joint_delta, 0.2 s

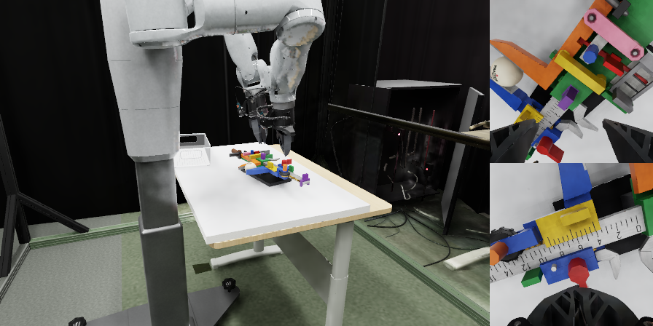R joints 5 -79 -30 -87 -3 -7 56, 420 31 116, 12 5 -99, 13 99 6, 0. L joints -38 -77 88 -104 50 -7 25, 379 142 133, 3 -36 -93, 67 70 -25, 52. Camera -75 -883 422, 33 89 -32, 94 -35 0

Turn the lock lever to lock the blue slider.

R495473501516414421487500 L500500500500500500500501
